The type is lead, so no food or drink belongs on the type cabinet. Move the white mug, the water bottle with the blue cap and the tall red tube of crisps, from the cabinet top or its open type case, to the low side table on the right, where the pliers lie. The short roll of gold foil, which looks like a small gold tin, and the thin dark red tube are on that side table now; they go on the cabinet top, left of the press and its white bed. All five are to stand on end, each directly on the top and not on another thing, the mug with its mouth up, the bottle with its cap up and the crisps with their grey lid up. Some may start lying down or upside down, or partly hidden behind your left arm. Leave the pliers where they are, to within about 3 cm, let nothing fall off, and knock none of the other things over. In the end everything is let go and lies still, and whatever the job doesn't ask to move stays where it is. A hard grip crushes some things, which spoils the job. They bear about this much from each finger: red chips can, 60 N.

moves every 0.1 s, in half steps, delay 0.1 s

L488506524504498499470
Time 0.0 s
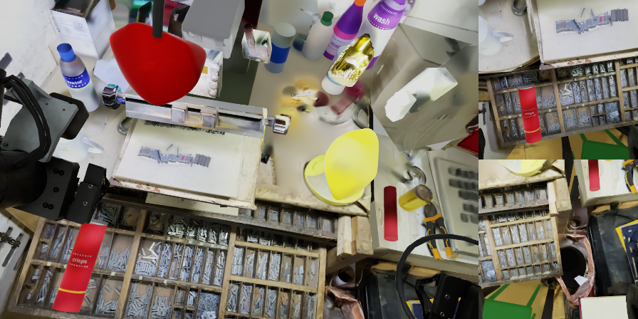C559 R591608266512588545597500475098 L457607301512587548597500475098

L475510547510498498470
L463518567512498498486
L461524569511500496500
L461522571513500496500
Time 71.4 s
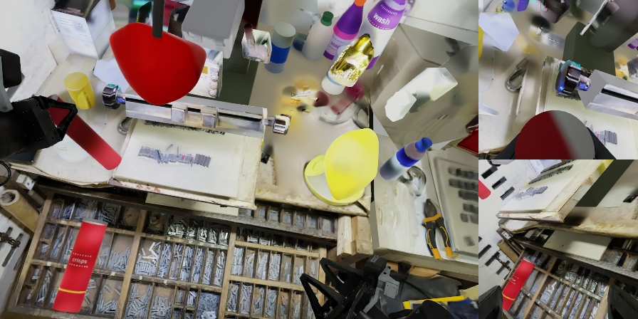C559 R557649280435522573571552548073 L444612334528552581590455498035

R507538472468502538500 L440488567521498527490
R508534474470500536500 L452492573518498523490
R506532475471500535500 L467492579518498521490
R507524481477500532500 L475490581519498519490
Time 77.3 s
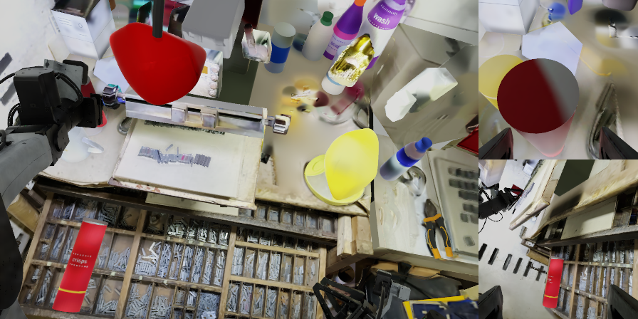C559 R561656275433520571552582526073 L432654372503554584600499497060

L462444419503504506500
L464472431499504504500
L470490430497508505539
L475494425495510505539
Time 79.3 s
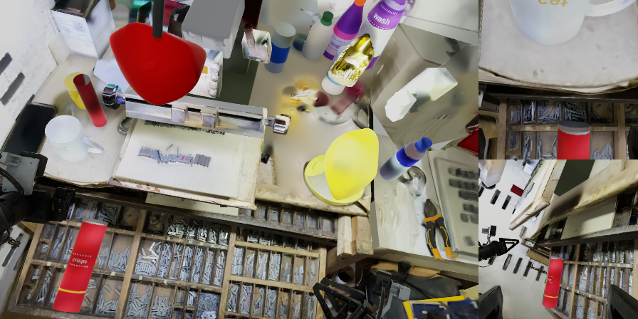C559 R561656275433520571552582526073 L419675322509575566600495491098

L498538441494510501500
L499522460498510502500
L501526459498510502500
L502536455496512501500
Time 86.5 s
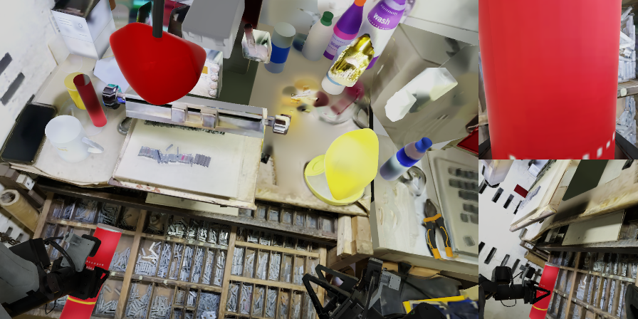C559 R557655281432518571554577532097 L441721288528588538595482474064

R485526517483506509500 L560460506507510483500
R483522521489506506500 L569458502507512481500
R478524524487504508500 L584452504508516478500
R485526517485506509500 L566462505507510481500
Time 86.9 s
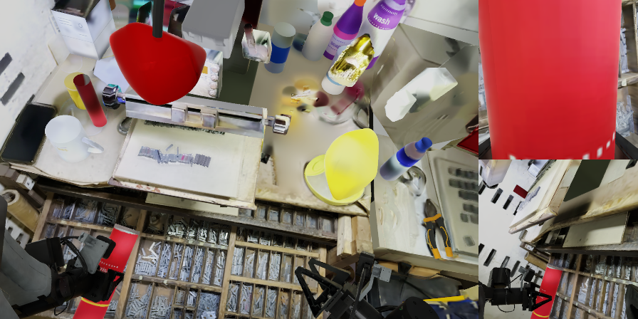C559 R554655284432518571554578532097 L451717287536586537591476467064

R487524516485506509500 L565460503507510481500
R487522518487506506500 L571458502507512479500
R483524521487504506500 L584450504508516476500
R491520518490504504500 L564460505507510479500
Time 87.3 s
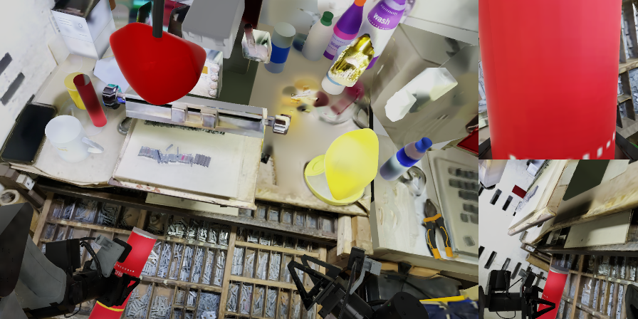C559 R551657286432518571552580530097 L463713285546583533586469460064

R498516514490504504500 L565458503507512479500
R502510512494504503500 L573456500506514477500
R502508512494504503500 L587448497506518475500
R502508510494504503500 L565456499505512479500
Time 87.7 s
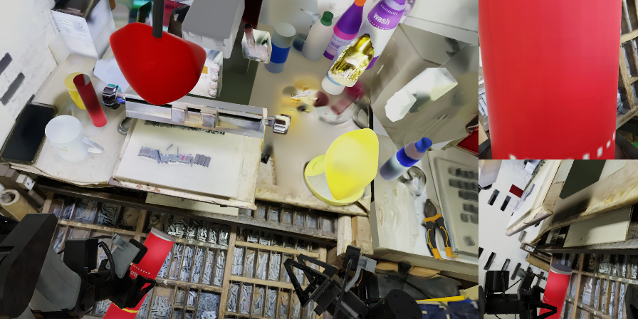C559 R550658286432519571552581528097 L473709284555578530579463452064

R502508510494502501500 L566456497504512477500
R501506508 L572454496504514477500
R501500508 L586448492502518473500
R501498506 L564456495500512478500
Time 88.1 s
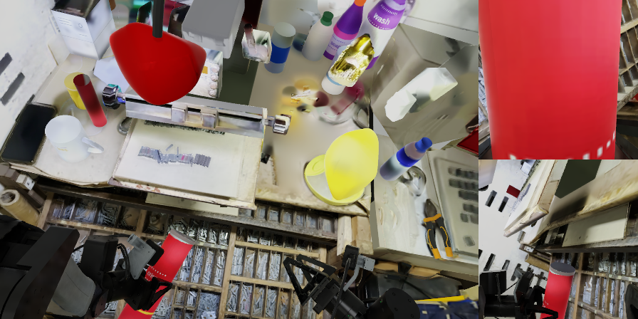C559 R550659287433520571551582526097 L484704283563573526572457445064

R501498504 L564454495500512478500
L573448498502514477500
L587440497504520473500
L565450503504514477500
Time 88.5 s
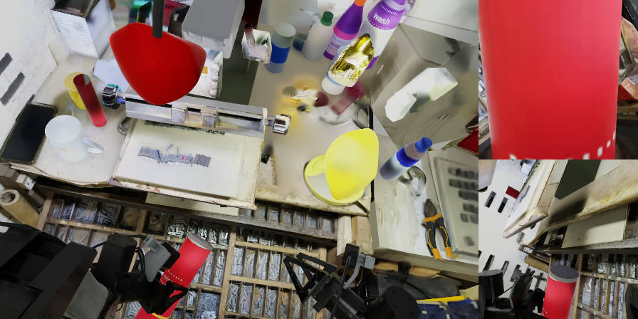C559 R550659288433520571552582525097 L494700280571568519563451440064

L568446507504514477500
L576440507504516475500
L591432509506518473500
L569442511506514477500
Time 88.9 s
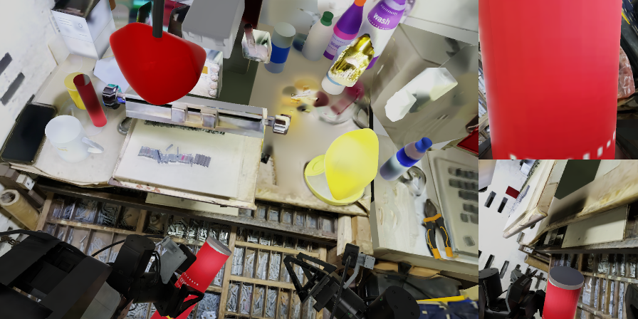C559 R550659288433520571552582525097 L504695278577562513554446435064

L568440509504512477500
L577436509504514475500
L591426511506518473500
L569438511504514477500
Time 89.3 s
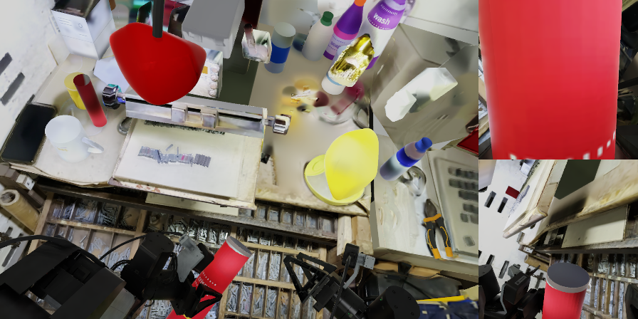C559 R550659288433520571552582525097 L515690278583555507544442431064

L561442512503512479500
L557444515501512480500
L562440518503512479500
L555448515503512479500
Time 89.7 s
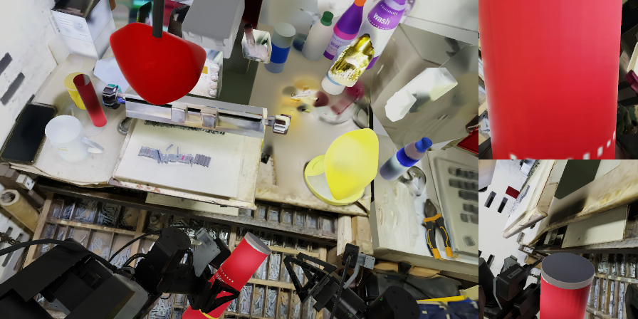C559 R550659288433520571552582525097 L524684279587548503536439429064

L542460509501510484500
L534466506500508488500
L530468507500508490500
L530468509500508490500
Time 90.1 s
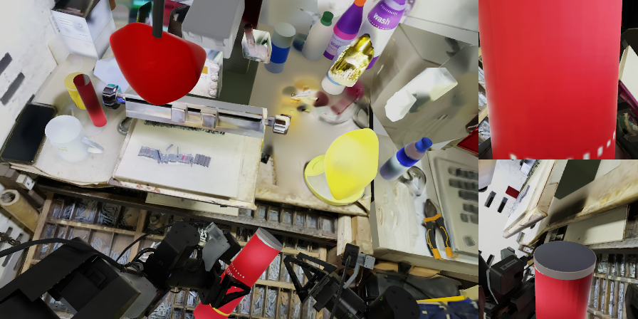C559 R550659288433520571552582525097 L529680280590543501531438428064

L528470511500506490500
L526472508500506490500
L526474508500508490500
L528470507502508489500
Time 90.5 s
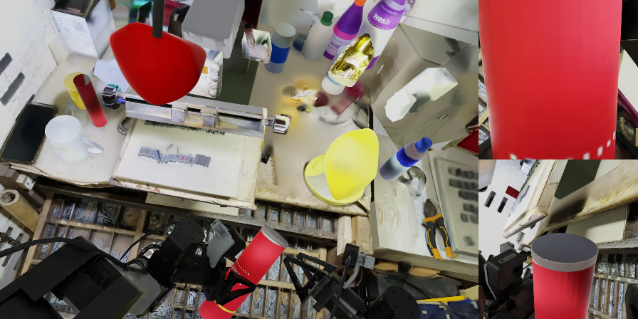C559 R550659288433520571552582525097 L531679282591541500529436429064

L524472508503506491500
L519476505503506491500
L515478506503506493500
L515478504505506493500
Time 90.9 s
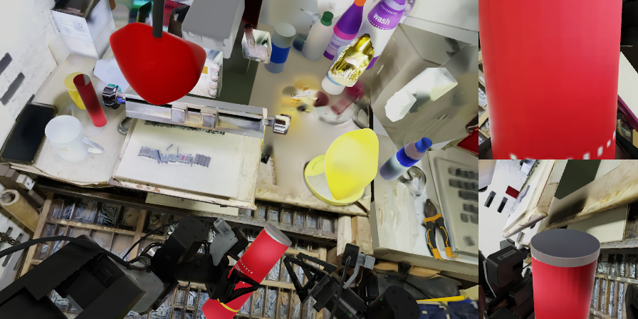C559 R550659288433520571552582525097 L533678282592540499528436429064

L515478504505506493500
L513480504503506493500
L511482504503504493500
L506488501
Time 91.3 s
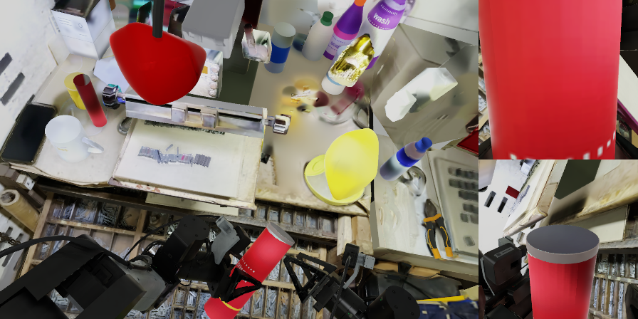C559 R550659288433520571552582525097 L534676282592539498525436428064

L502494500
L502496500
L502496502
hold
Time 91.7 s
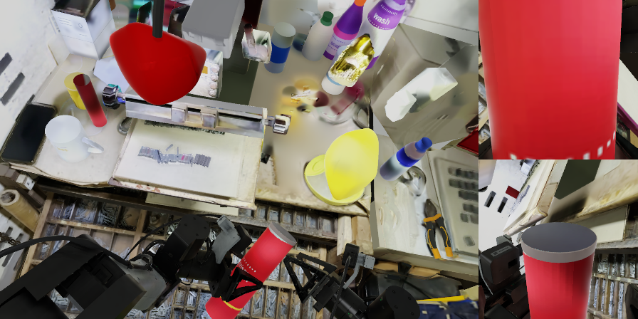C559 R550659288433520571552582525097 L534675282593537497524436427064

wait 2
R485506517
R470510529
R471514533
R481518532492508503500
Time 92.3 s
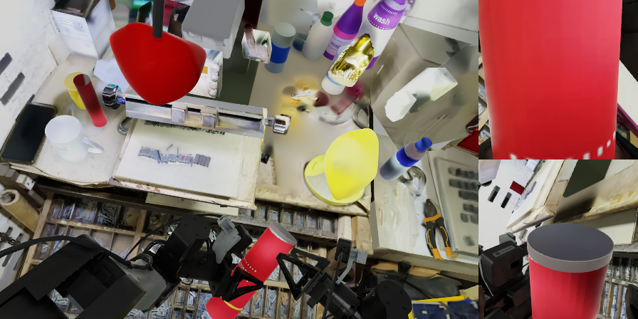C559 R546659290430519569551580530097 L534675282593537497524436427064

R489514530492510503500
R491514528492510503500
R494512525494508503500
R496512523494508503500
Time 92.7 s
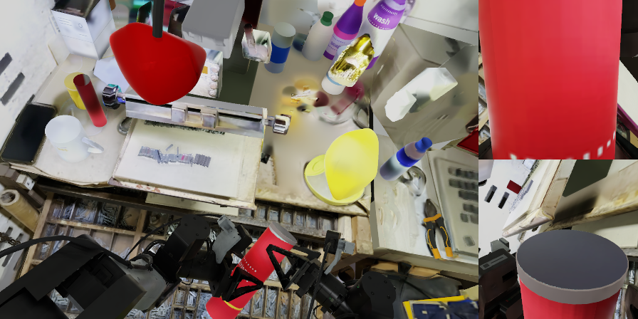C559 R542660294430520569551581529097 L534675282593537497524436427064

R497510521496508503500
R499510516496508503500
R498510514494506503500
R498510514494506503500
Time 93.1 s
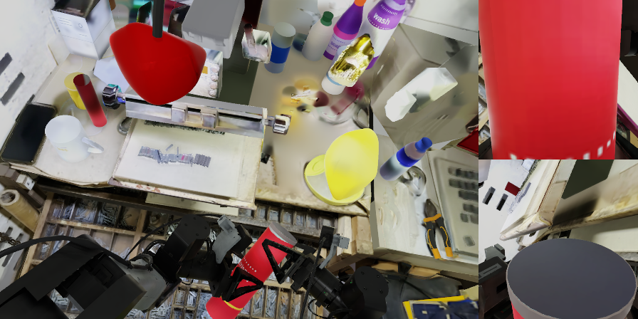C559 R540661296431520569552581528097 L534675282593537497524436427064

R500508512496506503500
R502510510494506503500
R503508508496506503500
R505508505496506503500
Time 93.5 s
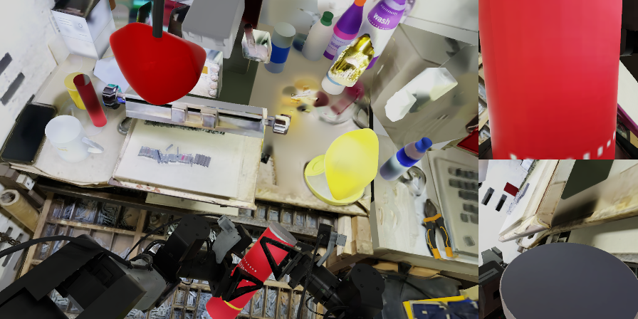C559 R539661297431520569552581528097 L534675282593537497524436427064

R505508505496506503494
R505508503496506503494
R505506503496504503487
R502506500496502503487
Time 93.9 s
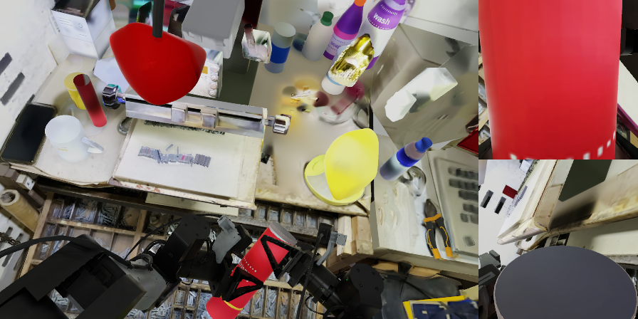C559 R540662298432520571551581527090 L534675282593537497524436427064

R502504500498502500487
R502502500500500500487
R500500498500500500487
R500500498500500500487
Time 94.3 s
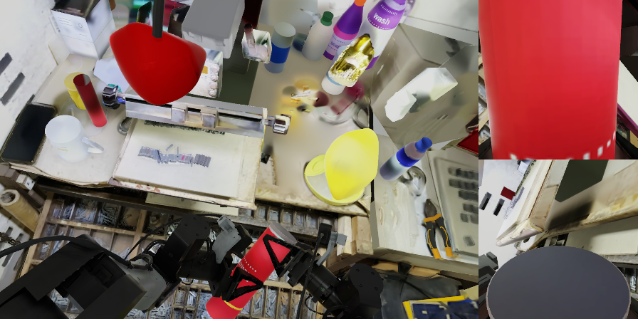C559 R540662298433520571551582525069 L535675283593537497524436427064

R500500498500498500487
R497498496500498500487
R497498496500498500494
R497498496500498500494
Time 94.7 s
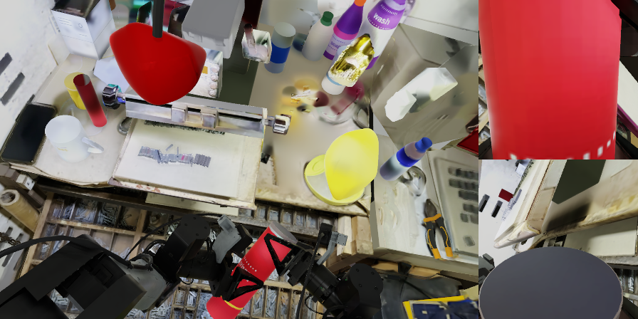C559 R540663298434521572552582524064 L535675283593537498523436427064

R497498496500498500494
R497498496500498500504
R497498496
R497498496
R497498496
R497498496
R497498496
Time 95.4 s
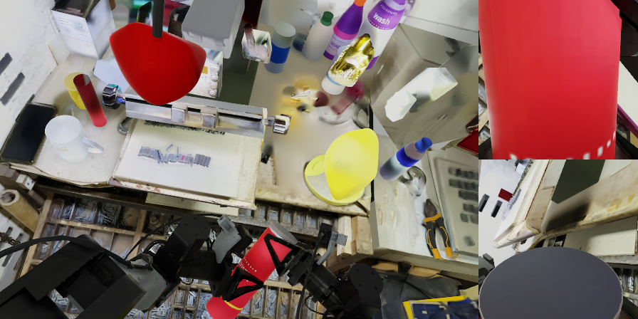C559 R540663298434521572552582524064 L535675283593537497524436427064

R497498496
R497496496
R497498496
R498498498
R498498498
R498498498
R498498498
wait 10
L500500500500500500534
R500500500 L500500500500500500534
R505504503 L474490500500500500518
R510506509498508498500 L447480501
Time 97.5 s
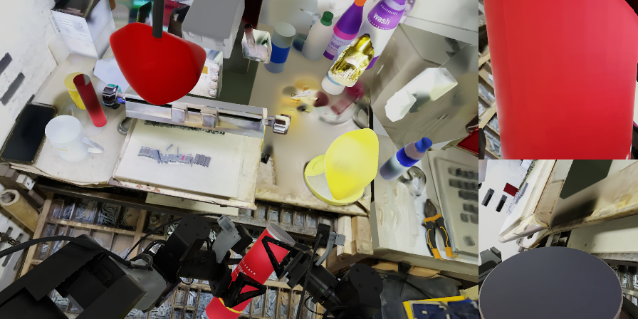C559 R539662297431520569550582527064 L534675283593538498525436428097

R528496511499514496500 L425470503
R547486512501518494500 L415470498502504498500
R555476515505520493500 L421474489504506497500
R572468516509524490500 L430474492504502499500
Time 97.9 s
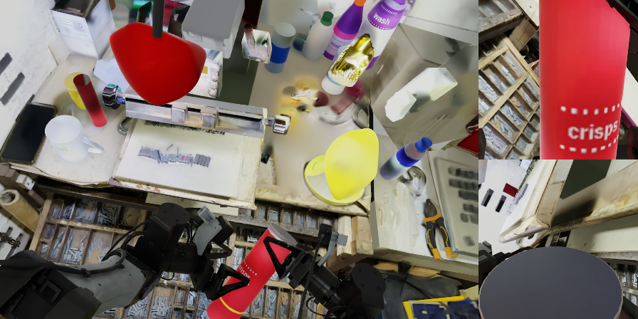C559 R541660297432520570551582526064 L523671286591540501530434431097

R582466517508526488500 L435478497502498502500
R590458519510528486500 L436482503501494504500
R568466519510520488500 L458486501
R569462523512520488500 L459484509504494501500
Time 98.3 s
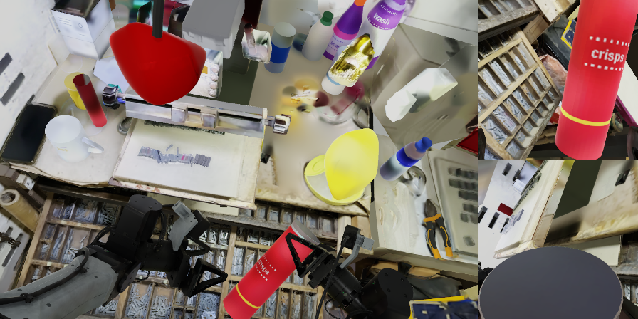C559 R551655297440521577557579523064 L512668287589545505536434434097

R578456527512524486500 L452484514501490506500
R591442531513528484500 L444478526499484508500
R572446530514522485500 L462478529507488505500
R574448530514522485500 L463480533507486507500
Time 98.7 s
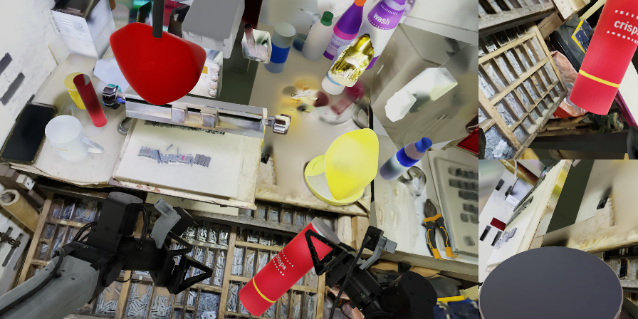C559 R560651299448521583563575520064 L504667288586549509545433440097

R582452529511524484500 L454484528500484512500
R596442530513528482500 L443480536498478514500
R576446530513524484500 L461480533506486509500
R576446532513524482500 L459482531504486511500
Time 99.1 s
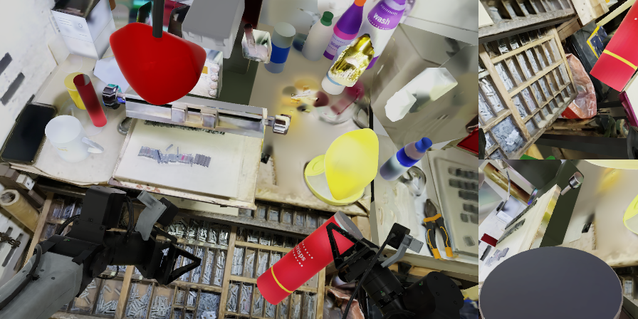C559 R570645301457520588568571517064 L497665291581556516555435448097

R583448533509526482500 L452486528498484514500
R599438534513530480500 L441480536499478516500
R580444529513526482500 L459482531504484511500
R580446529511526480500 L456484530502484512500
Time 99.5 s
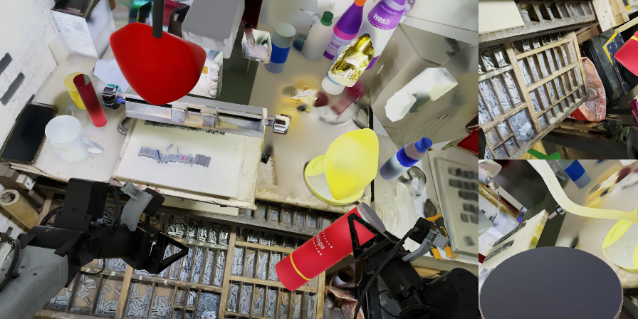C559 R580640304466520592574565514064 L489663295575563522565438456097

R585448532507528481500 L452484526496484513500
R601436536510532476500 L441480534497480517500
R584448528511528480500 L459482531502486512500
R584456530507528481500 L460486527502486512500
